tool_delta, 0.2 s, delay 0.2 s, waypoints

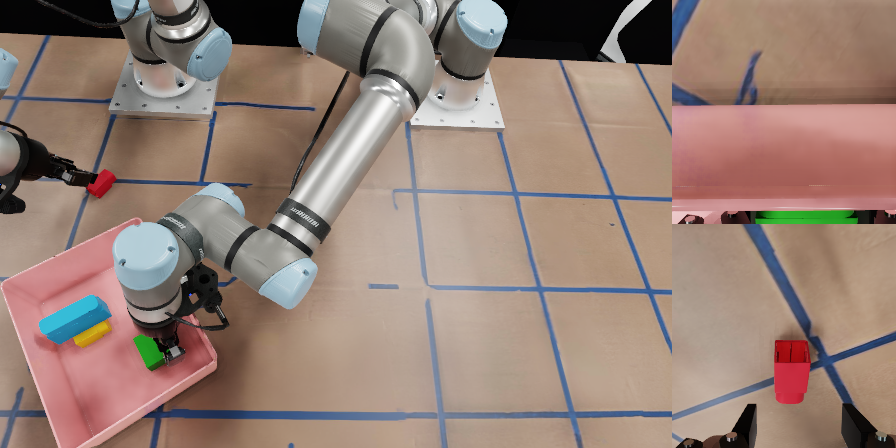R -470 748 529, 23 86 45, -88 0 47, 59. L -257 806 200, -17 98 -12, 57 0 -82, 62. Camera 825, 6 87 49, 100 -7 0

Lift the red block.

R527497532500500500501 L500500488500500500522
